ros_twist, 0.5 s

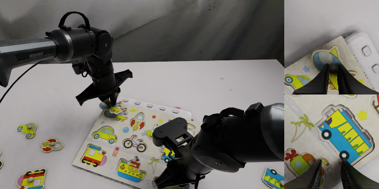R 226 -114 28, 27 11 -96, 49 -87 4, 26. L 418 74 74, 13 -1 -99, 59 -80 9, 11. Camera 6 -37 477, 74 3 -67, 1 -100 -3

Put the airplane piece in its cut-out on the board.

right_twist: {linear: {x: 0.000, y: -0.001, z: 0.000}, angular: {x: 0.00, y: 0.00, z: 0.00}}
right_gripper: {position: 0.026}
left_twist: {linear: {x: -0.008, y: -0.012, z: -0.023}, angular: {x: -0.01, y: -0.01, z: 0.08}}
left_gripper: {position: 0.000}
